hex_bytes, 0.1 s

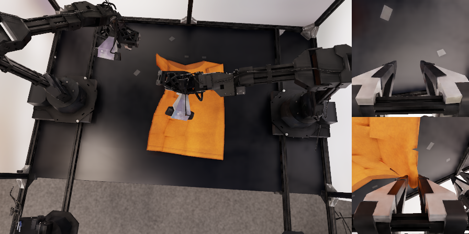R -16 760 328, -41 84 36, -89 -45 4, 12. L -198 808 503, 1 100 9, -98 -1 22, 35. Camera 928, 1 97 26, 100 -1 0

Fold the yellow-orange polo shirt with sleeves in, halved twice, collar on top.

7D37947727CD7FE815FFF80080080080080080066B
